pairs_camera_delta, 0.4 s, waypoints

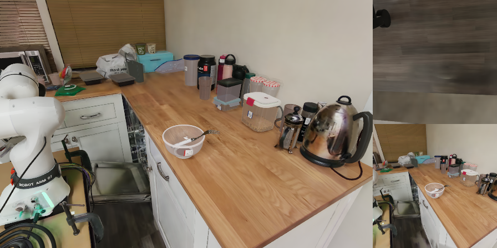R -940 262 1165, 52 74 42, -34 -27 90, 0. Camera 484, 0 -88 -48

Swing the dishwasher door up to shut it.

position x=+1 y=+120 z=+70 rotation rx=+0.3 ry=+0.0 rz=-0.3
